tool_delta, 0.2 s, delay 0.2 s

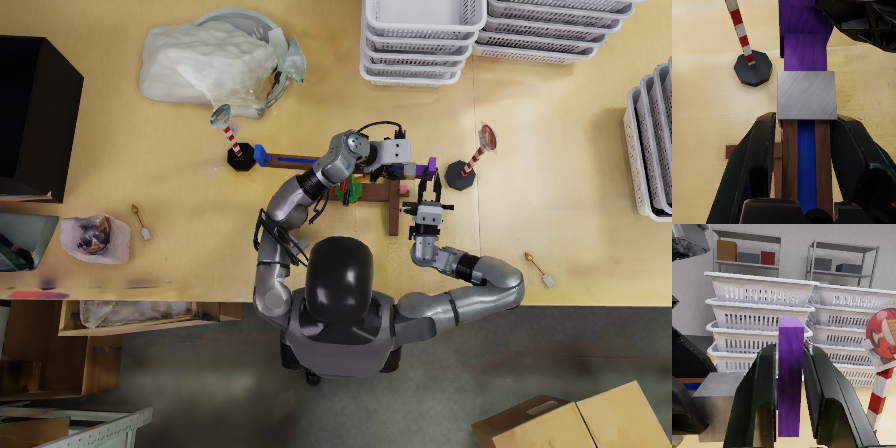R 202 1061 346, 8 -27 96, 99 -7 -10, 14. L 147 1101 364, 74 67 -8, -11 0 -99, 30. Camera 1340, 0 98 22, 100 0 0

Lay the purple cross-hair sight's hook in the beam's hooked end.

R500498500501500500486 L507500505500501501497
